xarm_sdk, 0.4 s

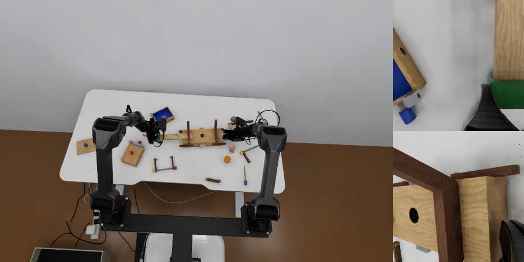R 431 -187 48, 21 60 -77, 1 -79 -61, 0. L 400 185 72, 1 -27 -96, -100 -9 1, 44. Camera -146 -27 1200, 47 0 -89, 5 -100 2
right.set_servo_cartesian([431.0, -187.1, 48.3, -141.5, -9.9, -7.1])
right.set_gripper_position(0)
left.set_servo_cartesian([400.3, 184.8, 72.2, 179.4, -15.5, -84.7])
left.set_gripper_position(372)

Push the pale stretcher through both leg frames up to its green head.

left.set_servo_cartesian([402.1, 166.6, 71.8, 180.0, -15.9, -84.4])
left.set_gripper_position(0)
